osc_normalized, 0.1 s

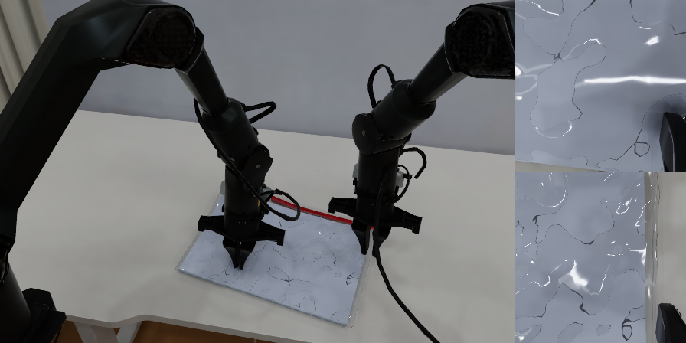R 319 -121 59, -6 -8 -99, -24 -97 9, 9. L 278 98 21, -7 5 -100, -1 -100 -5, 0. Camera -227 -35 635, 77 15 -62, 20 -98 0

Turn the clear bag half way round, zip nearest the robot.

[-0.076, 0.037, -0.006, -0.010, 0.007, -0.018, 0.83, 0.000, 0.000, 0.000, 0.000, 0.000, 0.000, 1.00]
